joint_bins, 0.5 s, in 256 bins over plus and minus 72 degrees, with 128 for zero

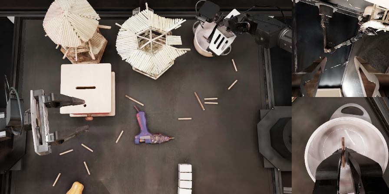R joints -57 10 30 14 32 -34, 329 -229 33, 18 27 -95, 83 -56 -1, 3. L joints 8 -40 69 -4 -23 -6, 57 143 244, 18 -98 -9, 96 19 -21, 58. Camera -2 -3 871, 16 -1 -99, -1 -100 1

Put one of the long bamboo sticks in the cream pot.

128 128 128 128 128 128 78 128 128 128 128 128 128 252
